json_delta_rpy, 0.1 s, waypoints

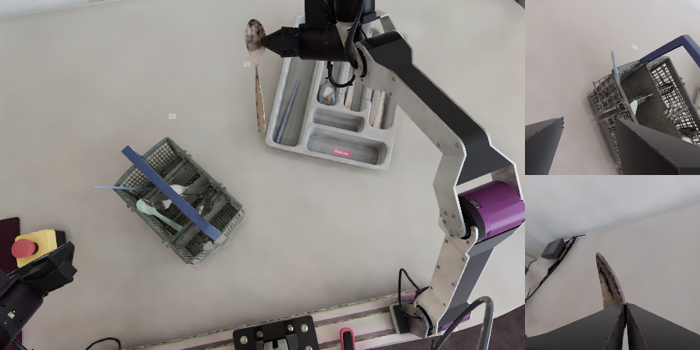R 546 -85 219, 51 72 -47, 36 -68 -64, 2. L 229 308 219, 64 -18 -75, 15 -92 35, 39. Camera 147 -1 762, 26 -5 -96, -19 -98 0

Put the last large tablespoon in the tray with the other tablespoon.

{"right": {"position": {"x": 14.6, "y": -17.1, "z": -10.0}, "rotation": {"roll": -1.1, "pitch": 2.3, "yaw": -1.8}, "grip": 0.00}, "left": {"position": {"x": -0.4, "y": 0.1, "z": -0.5}, "rotation": {"roll": 0.3, "pitch": 0.3, "yaw": 0.2}, "grip": 0.46}}
